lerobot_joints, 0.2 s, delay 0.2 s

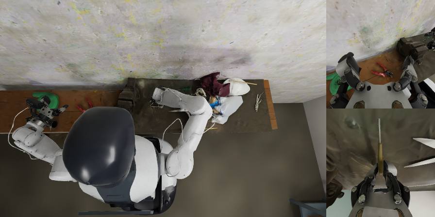R joints 8 -62 -40 -86 74 46 11, 410 -153 39, 5 5 -100, -33 -94 -6, 14. L joints 94 -74 -149 -117 12 -51 -75, 351 452 354, 89 -37 -26, -38 -92 1, 120. Camera 75 -176 1242, 24 0 -97, -1 -100 0
{"right_j1.pos": 7.5, "right_j2.pos": -62.1, "right_j3.pos": -40.2, "right_j4.pos": -85.9, "right_j5.pos": 74.4, "right_j6.pos": 45.7, "right_j7.pos": 11.3, "right_grip.pos": 12, "left_j1.pos": 94.1, "left_j2.pos": -74.3, "left_j3.pos": -149.3, "left_j4.pos": -117.3, "left_j5.pos": 12.3, "left_j6.pos": -51.1, "left_j7.pos": -75.3, "left_grip.pos": 100}

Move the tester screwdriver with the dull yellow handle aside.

{"right_j1.pos": 11.0, "right_j2.pos": -68.8, "right_j3.pos": -49.1, "right_j4.pos": -80.4, "right_j5.pos": 61.4, "right_j6.pos": 36.6, "right_j7.pos": 26.8, "right_grip.pos": 0, "left_j1.pos": 94.1, "left_j2.pos": -74.3, "left_j3.pos": -149.3, "left_j4.pos": -117.3, "left_j5.pos": 12.3, "left_j6.pos": -51.1, "left_j7.pos": -75.3, "left_grip.pos": 100}
